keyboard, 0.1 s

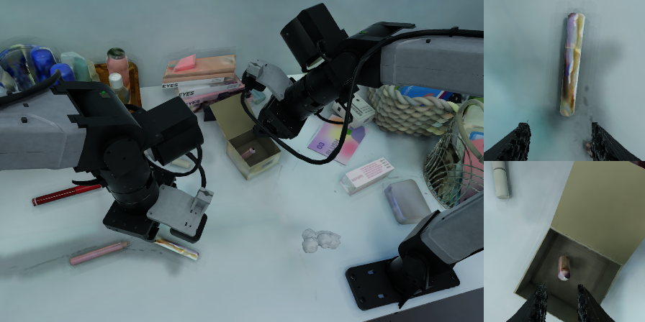R 100 470 411, -44 88 15, 45 8 89, 23. L -72 520 229, 15 99 -3, -28 2 -96, 44. Camera 574, 11 81 57, 99 -13 0

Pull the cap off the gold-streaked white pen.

L> d1 f2 e1
